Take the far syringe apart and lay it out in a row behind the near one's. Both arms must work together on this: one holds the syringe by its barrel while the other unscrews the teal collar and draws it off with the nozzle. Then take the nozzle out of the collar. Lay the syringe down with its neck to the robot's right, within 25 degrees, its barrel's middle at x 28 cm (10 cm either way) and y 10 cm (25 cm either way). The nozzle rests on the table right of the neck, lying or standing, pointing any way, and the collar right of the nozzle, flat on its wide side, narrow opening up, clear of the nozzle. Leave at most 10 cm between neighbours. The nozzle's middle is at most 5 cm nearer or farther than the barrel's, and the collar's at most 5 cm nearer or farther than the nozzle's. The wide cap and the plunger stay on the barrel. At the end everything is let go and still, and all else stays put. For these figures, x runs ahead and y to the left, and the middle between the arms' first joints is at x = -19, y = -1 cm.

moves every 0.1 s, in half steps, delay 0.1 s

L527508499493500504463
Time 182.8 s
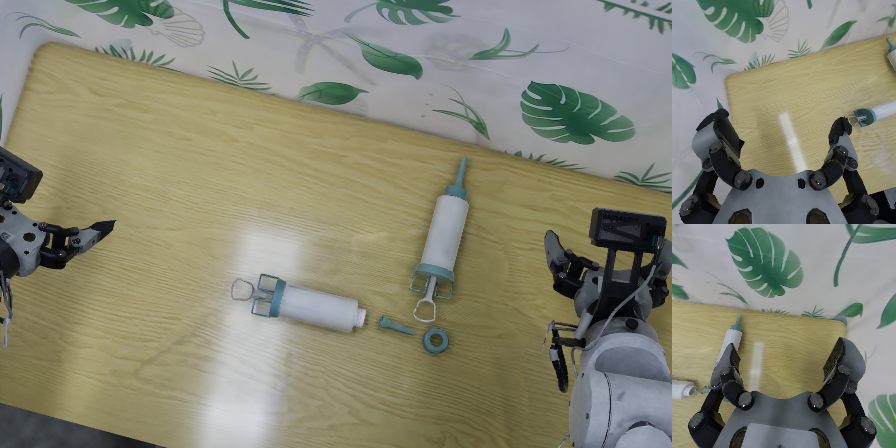C580 R575748290514558580599497485121e560741168 L423744304541559570586501449120e403730184

L552514500486498508463
L598518500478500510476
L627524501471500514494
L645524500469502515500
L646522502469502515500e492512637
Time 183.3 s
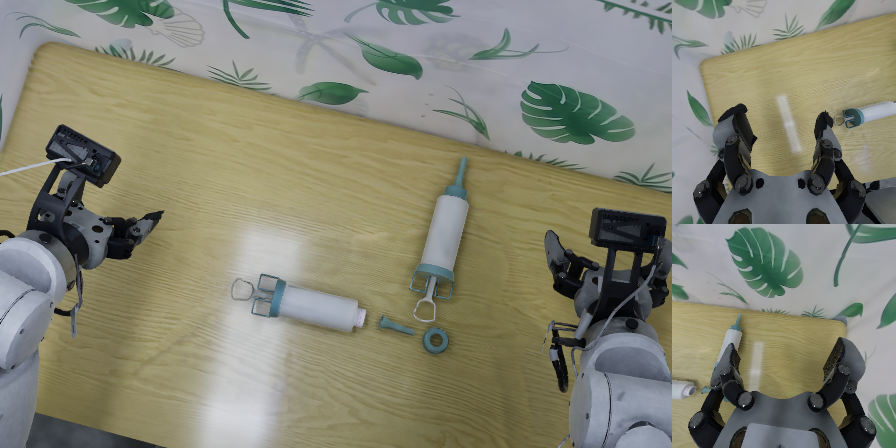C580 R575748290514558580599497485121e560741168 L441751303530576557588500453084e404733198

L644524502470502512500e393450706
L633528503472504518500
L622538500473502524500e449364761
L619540503476498525500e535378725
L624538505481494522500e596412669
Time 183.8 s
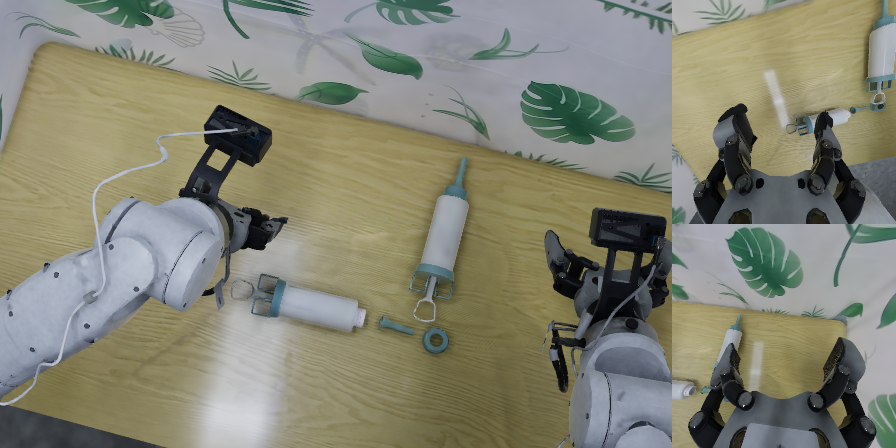C580 R575748290514558580599497485121e560741168 L476759301523591534589494454084e396722242

L627530509488494518500e628446612
L631528500494494508500
L627532494497492505500
L627534488504488501500
L629532485510486497500
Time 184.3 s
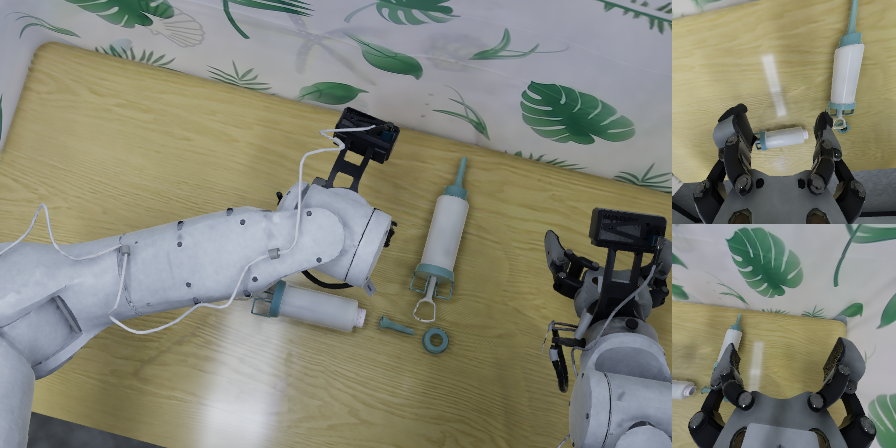C580 R575748290514558580599497485121e560741168 L509767301512595528592500462084e425713263

L612534476507488496500
L593532475503490497500
L566524484503492497500
L551516488503494497500
L523510494
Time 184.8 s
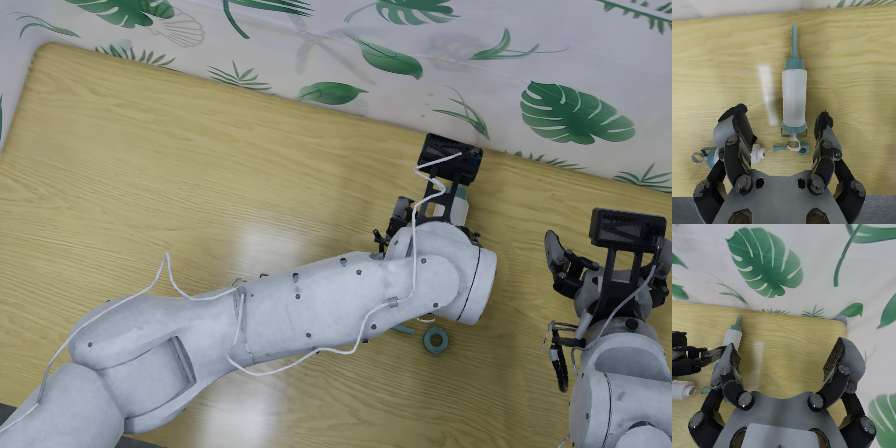C580 R575748290514558580599497485121e560741168 L533773298512592537595500469084e449719252

L507506496
hold
hold
hold
hold
L503512503500500500484
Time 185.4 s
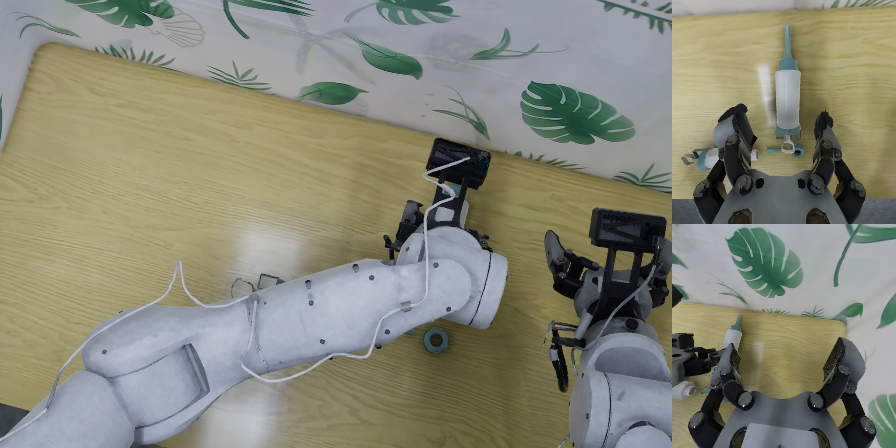C580 R575748290514558580599497485121e560741168 L534774297512592537596499471084e453720249

L505524505500500500484
L507546504498500501490
L510560506
L504560499e527510463
L503550495e524510466
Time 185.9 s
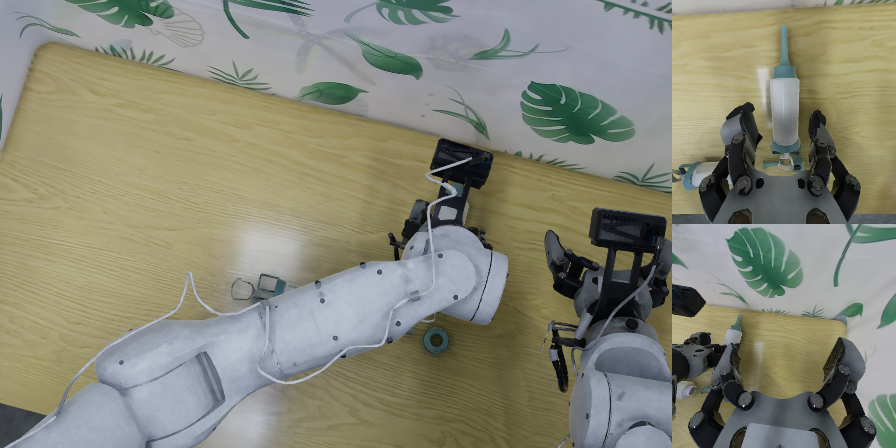C580 R575748290514558580599497485121e560741168 L537783300513592538595499470068e456721246

L502536493496498499491
L501526496498498501491
L499514498498500501466
L501508496498500501471
L500502500500500500482
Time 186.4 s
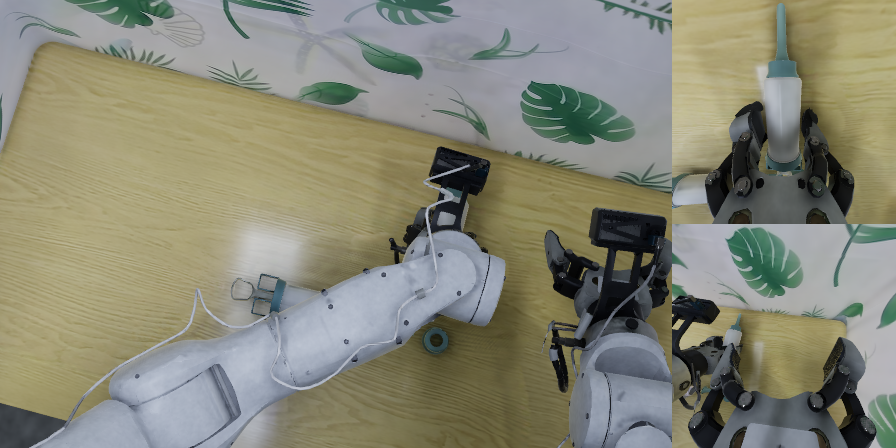C580 R575748290514558580599497485121e560741168 L537790299512592537596499470048e459722241

L500502500500500500486
L499502498500500500486
L499502498500500500486
R489504497503496503460 L495476497500504500490
R478508494505492509460 L493450498502510501490
R461516486508486514460 L489418507513528501490
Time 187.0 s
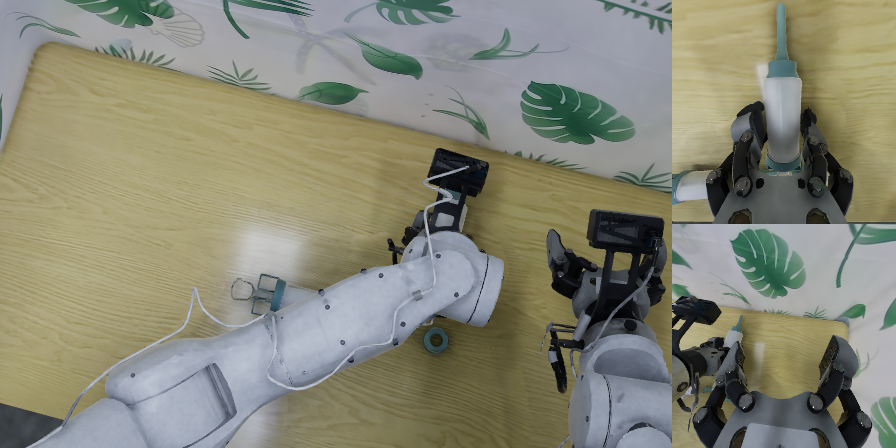C580 R574749290511557581599499487099e560741167 L536788298512593536595500469046e457722242

R452518484511482518476 L486400510519544501490
R447524479510482520488 L475422515526556503490
R449526481510482520500 L474446518528562503490e417510523
R449528481510480522500 L469470517526562503490e415508517
R452526482510480522500 L469476515524560504490
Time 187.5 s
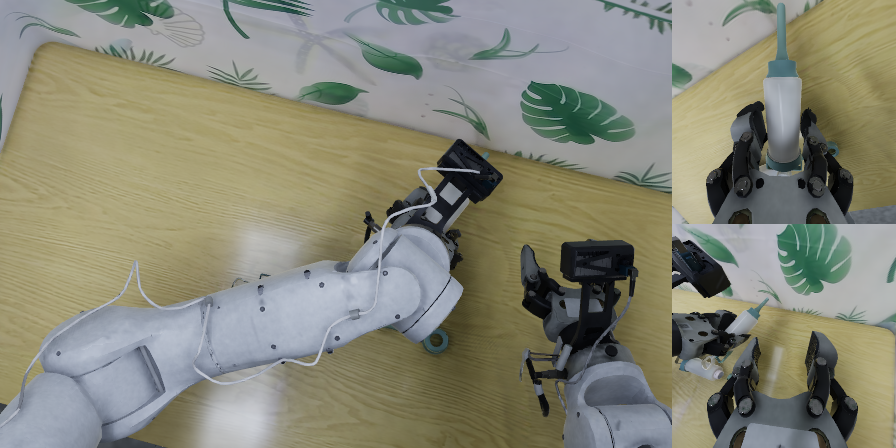C580 R560752286487548587598516506067e557740158 L531771301527586543572511431046e439724250

R455526487510482520500 L467482515524560506490
R454526490510482520500 L467482517524562504490
R455524494510482520500 L468484519524562504490
R455524496510480520500 L467486522526562505490
R456522500510480522500 L466488520526560505490
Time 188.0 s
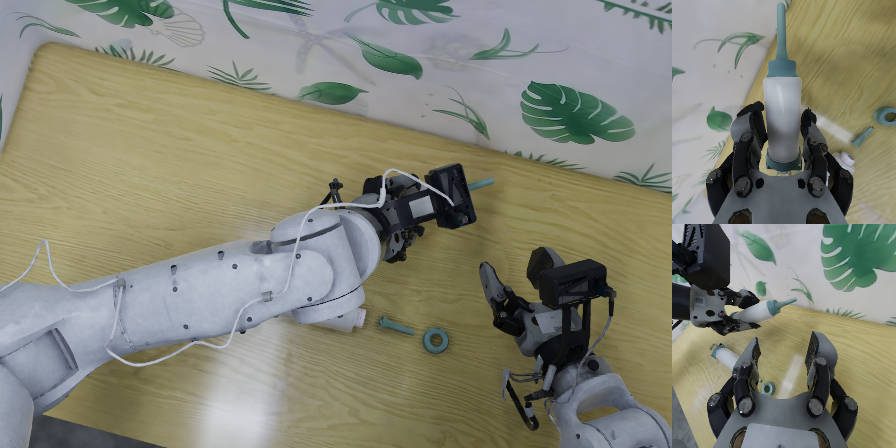C580 R548757284463533587591532526066e556739154 L524767303548579538523531408046e417720256

R459520503510480522500 L464488520524560506490
R460518507512480520500 L464488520524562506490
R461518509512480520500 L465488524526560505490e453460517
R461518509512480520500 L463490525524560506490e463460516
R461518509512480520500 L465490522524560506490
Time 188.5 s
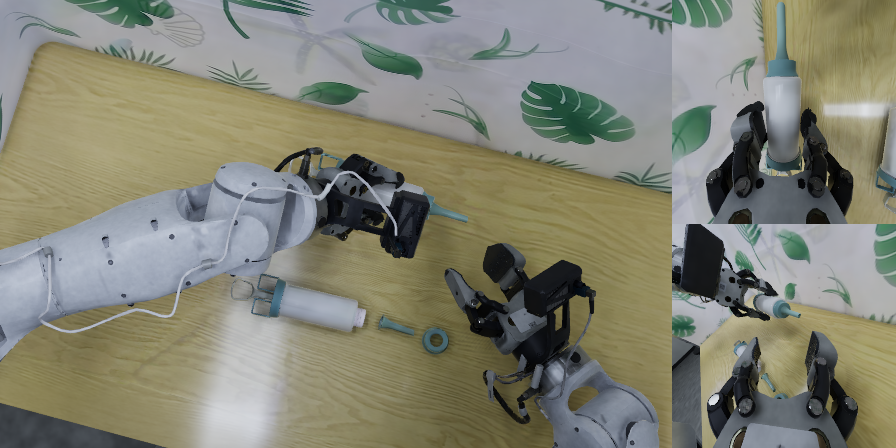C580 R537761284443515581577544546066e558740160 L516765306563574522469551419046e402710261

R448512531507476519500e540504564 L469490523520546505490
R434504553503472518500e548502593 L476494517514534505490
R438500554503476510500 L490496509509518502490
R447498550504484505500 L496498507
R470498527503492503500
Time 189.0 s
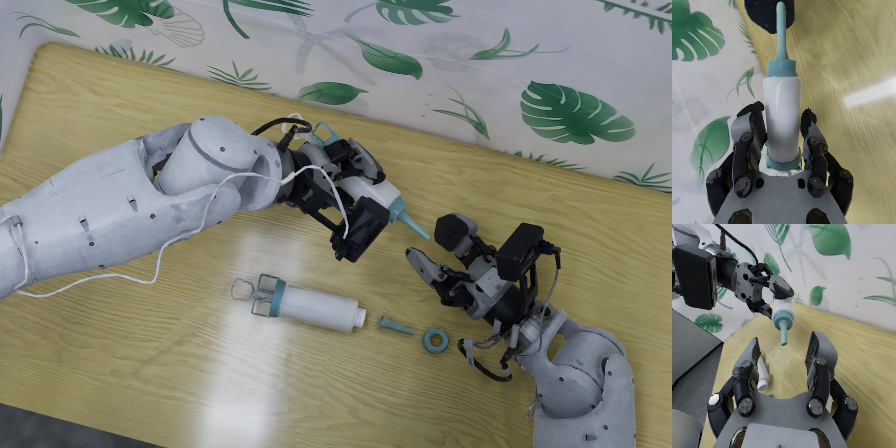C580 R524763293427502568559551562066e563741176 L510764308566574511445558440046e398702265

R489498511e512496513 L502496501
Re515496502 L502496501
L502496501
L502496501
hold
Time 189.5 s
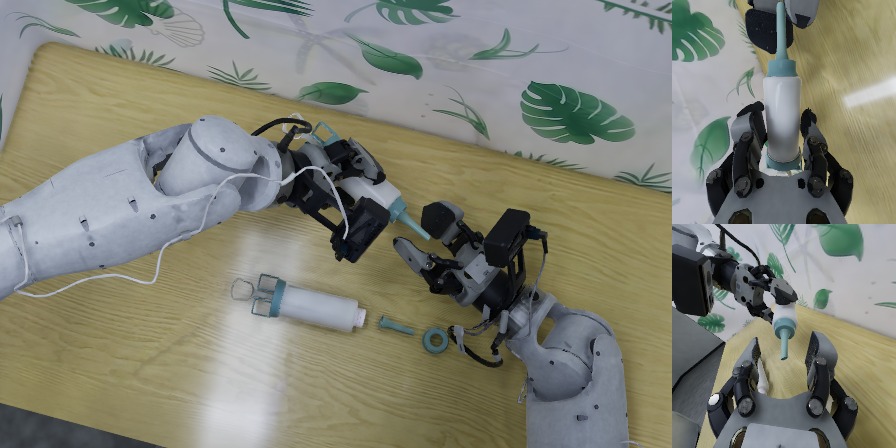C580 R521763295425501566557551564066e564741180 L510764308567574511445559440046e398702265

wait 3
R488500509500502500485
R474502519500502500485
R470500519500500500483
R476498517500500500490e515494517
R487498512500500500467e528492511
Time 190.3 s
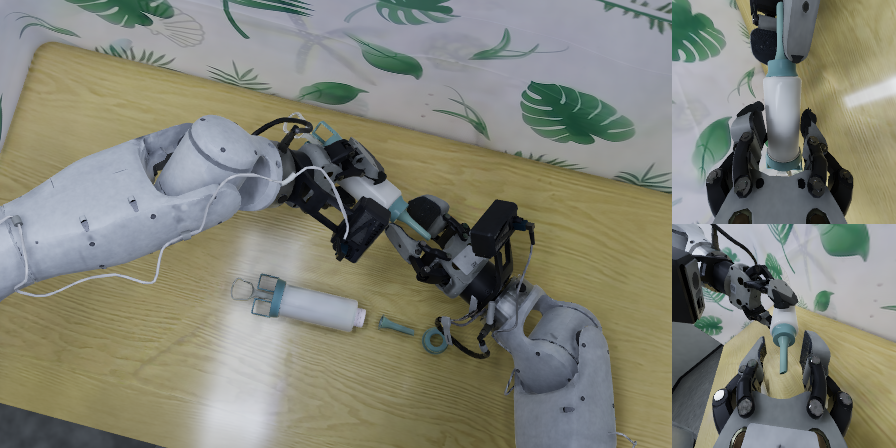C580 R517763299426501567558551563047e562741182 L510764308567574511445559440046e398702265

R492502502499498498472
R498502499503498495483
R496502499509498494486
R496500499529500476486e519494503
R496502499545500461486e527490501
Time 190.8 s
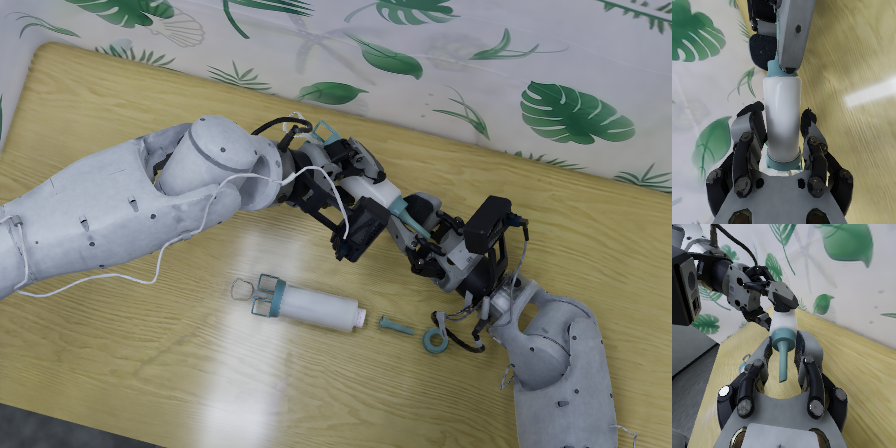C580 R516763300426501567561544566032e566740184 L510764309566574512445559441046e398702265

R497500497563498443490
R497500497575498432490
R497500497582498428490
R496500495582498428490
R498502494579498431490
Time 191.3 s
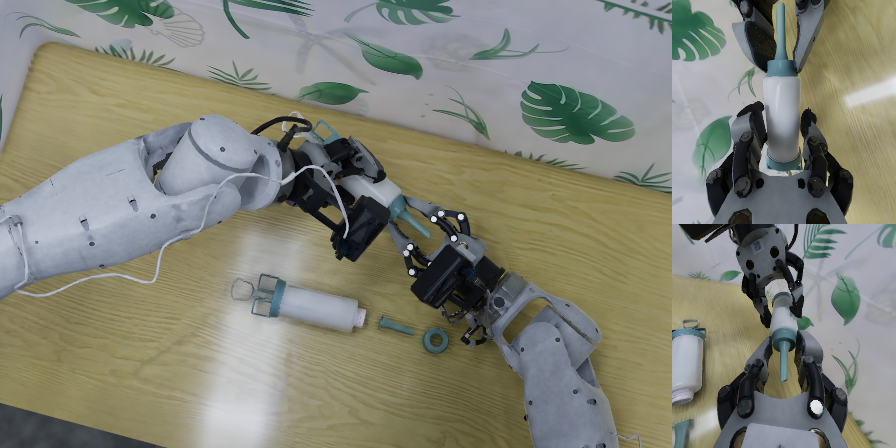C580 R517764301427499568563462568032e573737185 L510764309567574512445559441046e398702265

R500500494575498432490
R500502494573498434490
R500500494573498434490
R498500494563498443490
R499500496553498452490
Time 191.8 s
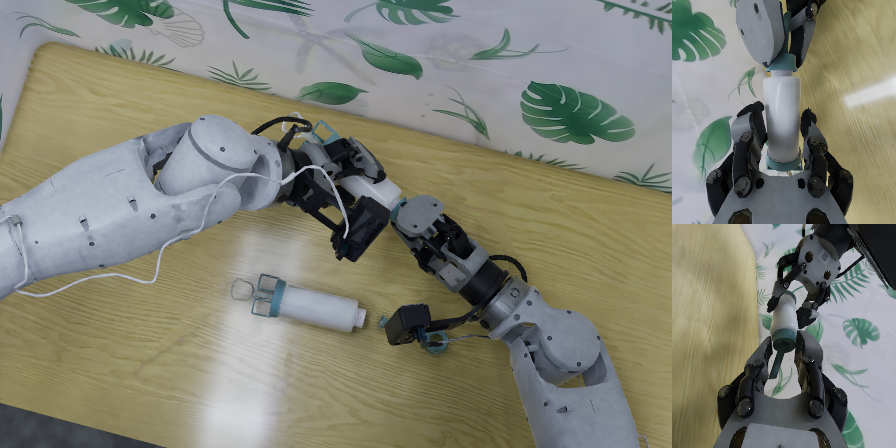C580 R519764301425498566518403517032e579734185 L510764309567574511445559441046e398702265

R506500490539498467490
R512500484525500477490
R518500481511500489490 L495502504
R519502478 L495502504
R513502486 L497502503
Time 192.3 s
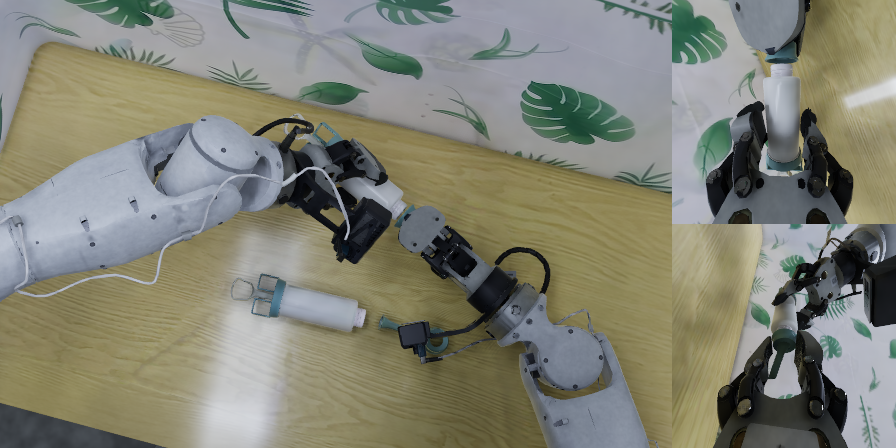C580 R522763298424498565495400492032e582732184 L510764308567573511445559441046e398702265

R505500495
hold
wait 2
R502504501 L490508501489490507490
R504510501496500499490 L482516501480482512490
R505520505493500498490 L477522500467470515490
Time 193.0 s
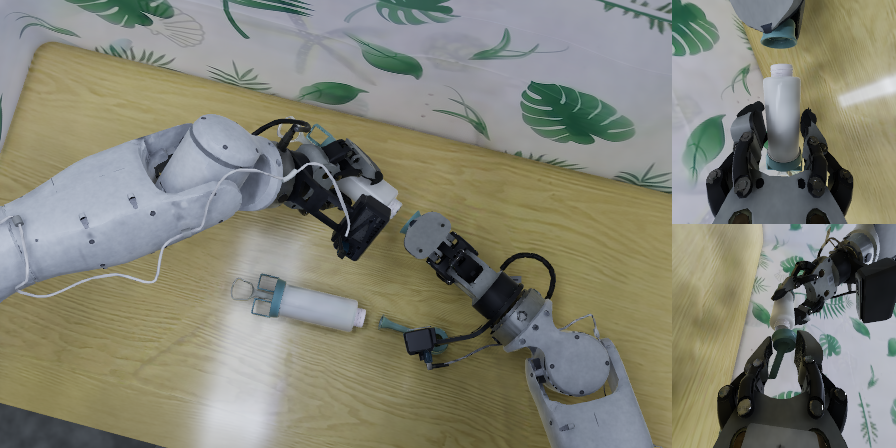C580 R523764297424499565495400492032e583732183 L508766308563577510446553435046e399702265

R508522506493500496490 L469530500458462522490
R509530510489500497490 L469534500458464522490e527496513
R509536510486500495490 L471534502462466519490e526486520
R511538509486500495490 L472544505470472519490
R510538508488500495490 L478554502475476515490
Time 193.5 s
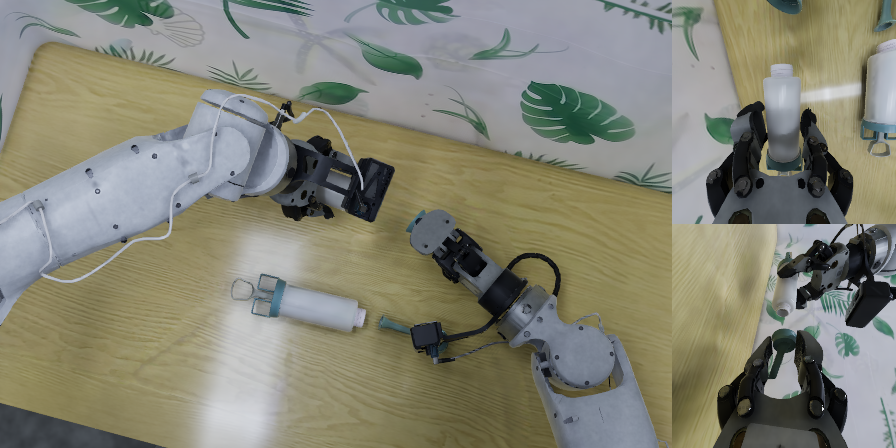C580 R526771298424507565492400502032e583732185 L501774308547588498464517408046e405703267

R509538510488500495490 L489558499486486508490
R509538510486500495490 L496560501494494502490
R506538507484500488490 L499548498
R501536504483500482490 L499536496e510494506
R499536502475500468490 L501516498500500500531e505486511
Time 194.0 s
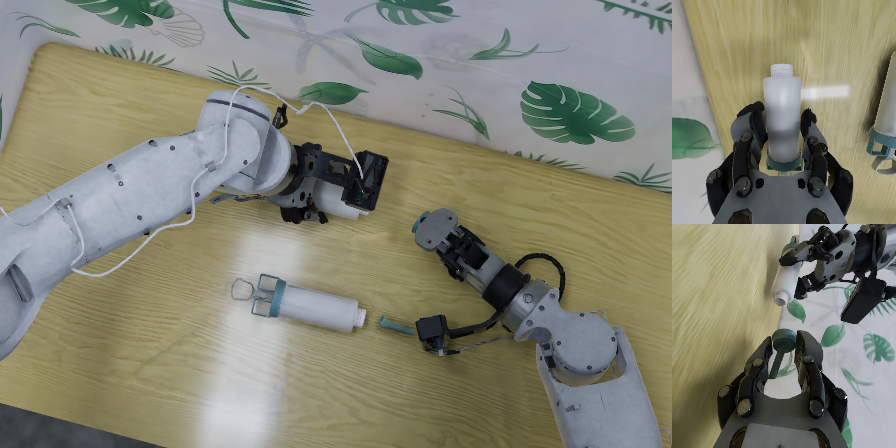C580 R528782300426522564485402515032e583731189 L499788308543590494472506404046e410706266

R497536503465498456490 L499502502501502502531
R493520504460504451490 L501492502500502500523
R492508508456514446490 L500490500500500500505
R484498511451530449490 L492472500
R478498512447546452490e469480606 L486456504e474470511
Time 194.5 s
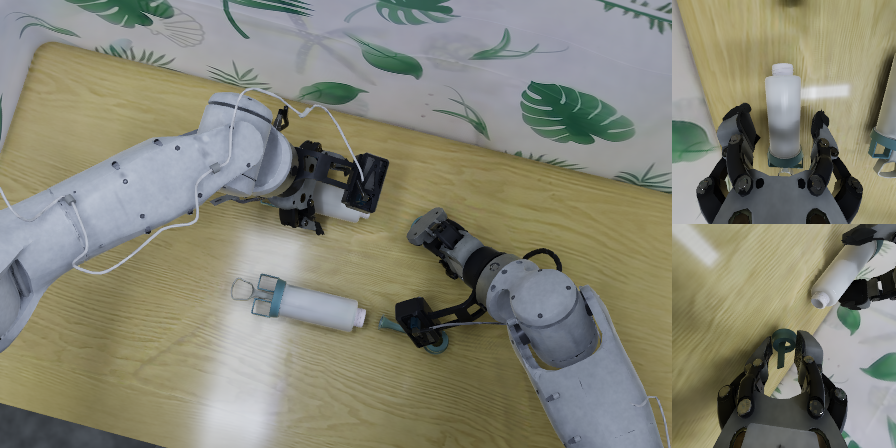C580 R530791299452572550452430554032e585727196 L498788308542590493472506404076e410704268

R474498511444562463490e485424658 L467438515498500501500e464456514
R488502508437572459490e456416674 L444432522497500505500
R506512500420586460490e418422672 L422448532496500507500
R509516489406598461490e377426671 L416466535494500510500
R511512480408594467490e374426655 L426482533494496510500
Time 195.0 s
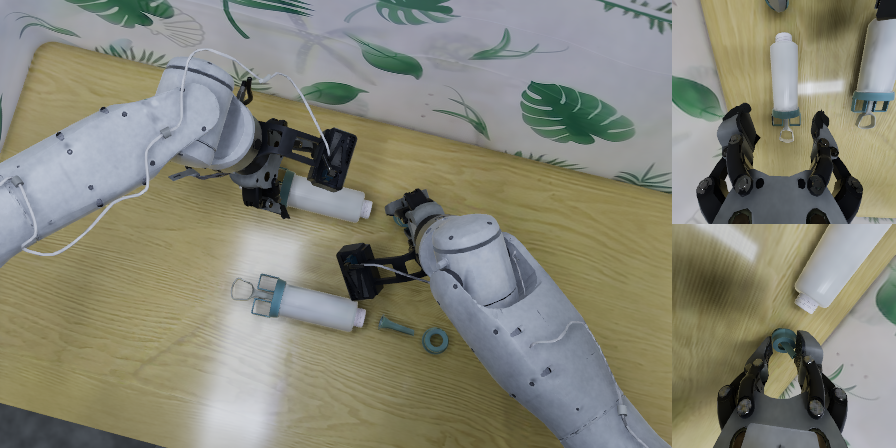C580 R524791304479590538473457586032e578722216 L486775312539592490471502404076e402695270

R512502474412590474490e377424635 L445488525494498508500
R509498466430566478490e403438599 L472494512e496480507
R508494467450540483490e433456564 L491496506e497484505
R504492484476516490490e465476532
R505494503496504495490
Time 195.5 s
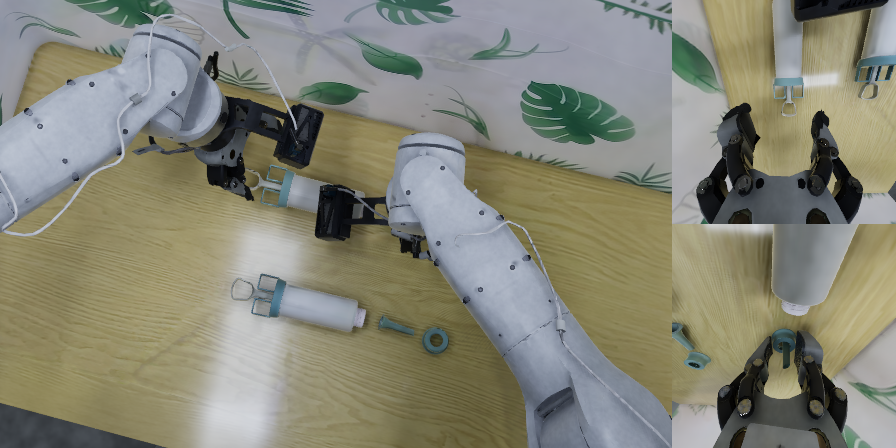C580 R525792300499600503511497599032e563713234 L476773316534593487472497404076e400691271

R504500501
hold
hold
hold
R501488502
R498478501
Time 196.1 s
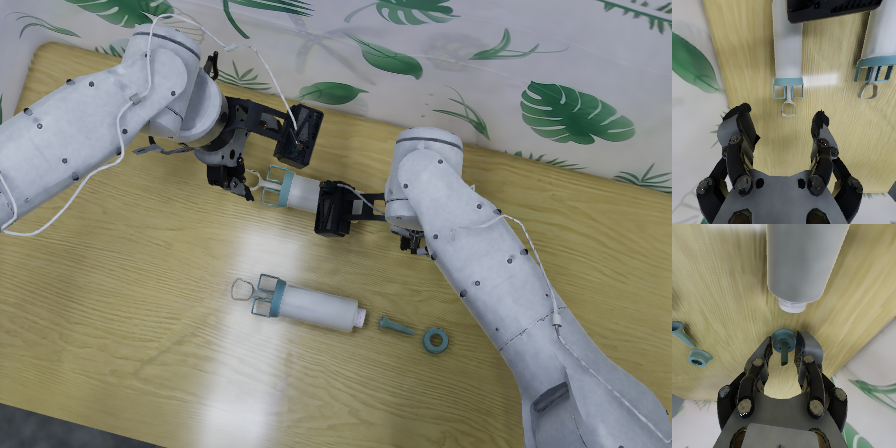C580 R525791300501600502513498599032e562712235 L476773316535593487472497404076e399691271

R497462503
R499450504e529462515
R501442504e534452518
R508442506
R517458502
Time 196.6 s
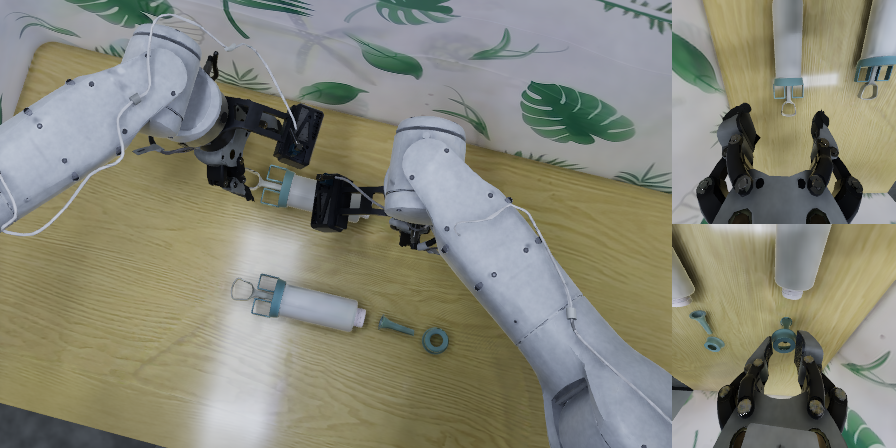C580 R525781300500600502513498599032e567706237 L476773316535593487472497404076e399691271

R524472498
R545494492e548470493
R557508489e555468489
R567534488
R556554487
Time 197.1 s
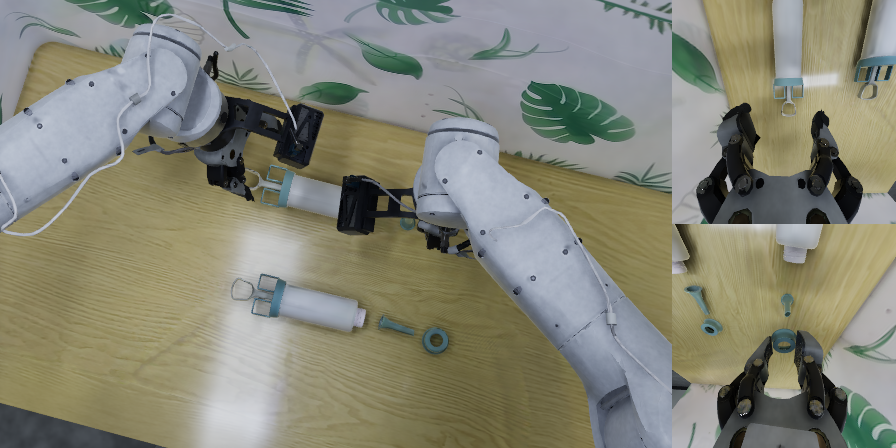C580 R534778299500600502513497599032e575701236 L476773316535593487472497404076e399691271

R533566485
R518564489e496504499
R502548493e492494508
R506528500
R503514503500500500517
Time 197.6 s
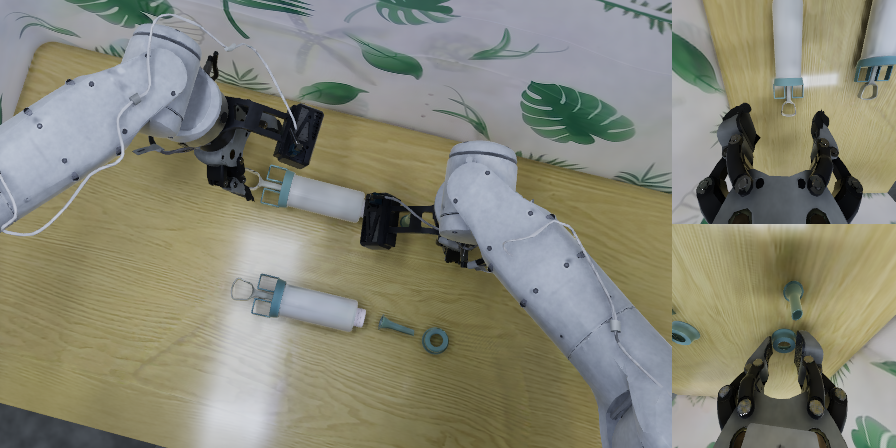C580 R540791297500600502513498599032e577703234 L476773316535593487472497404076e399691271

R500508500500500500517
R499506498500500500513
R499504498
R499502498
hold
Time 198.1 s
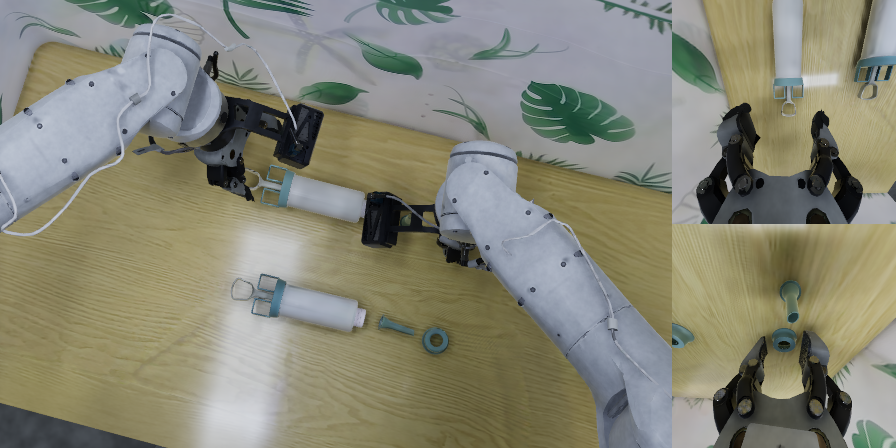C580 R540792297500600502513498599047e576702234 L476773316535593487472497404076e399691271

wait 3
R499484498500498500509
R501468498500498500509
R511440501500500500506
R518422503
R522432504e537448500
R523452502e533450499
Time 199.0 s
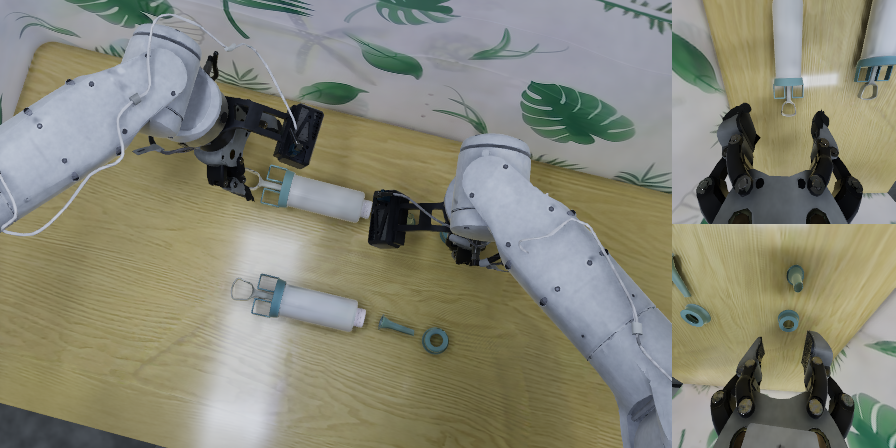C580 R542782295500600501513499599055e581698234 L476773316535593487472497404076e399691271

R521476501
R509490502
hold
hold
hold
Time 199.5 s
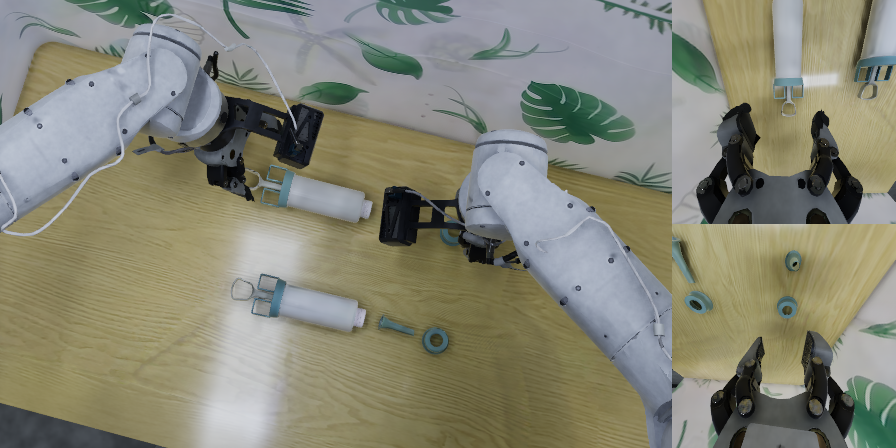C580 R545777295501600502512498599055e584693234 L476773316535593487472497404076e399691271

hold
hold
hold
hold
hold
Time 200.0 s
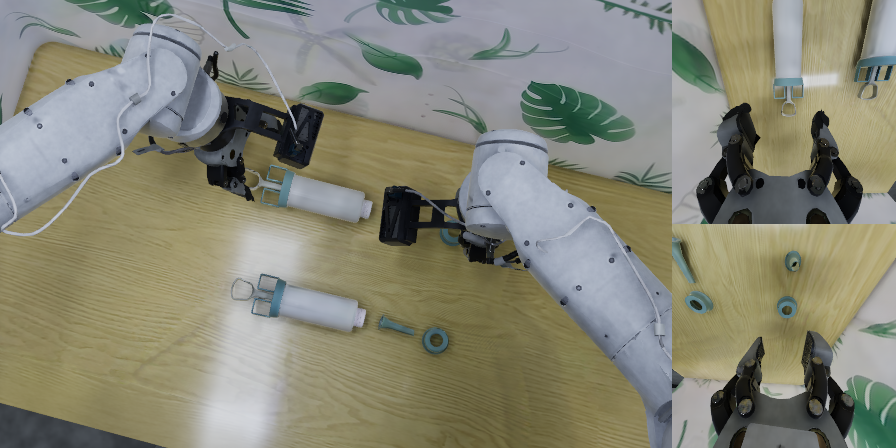C580 R545777295500600502512498599055e584693234 L476773316535593487472497404076e399691271

hold
hold
hold
hold
hold
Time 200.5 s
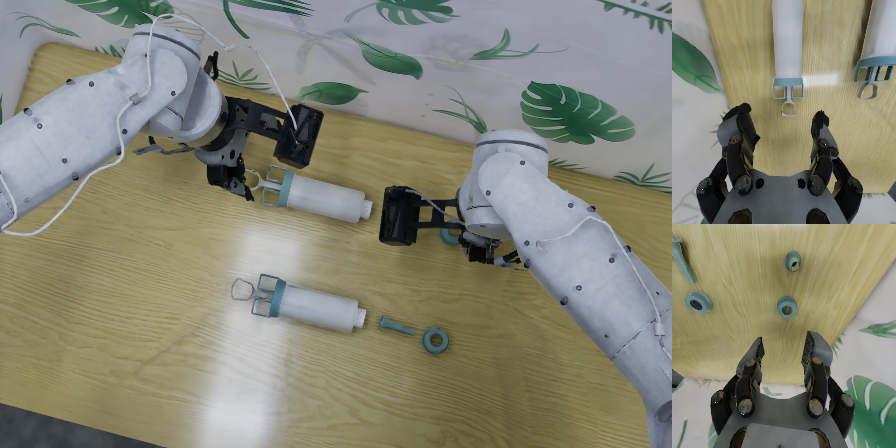C580 R545777295500600502512498599055e584693234 L476773316535593487472497404076e399691271

done
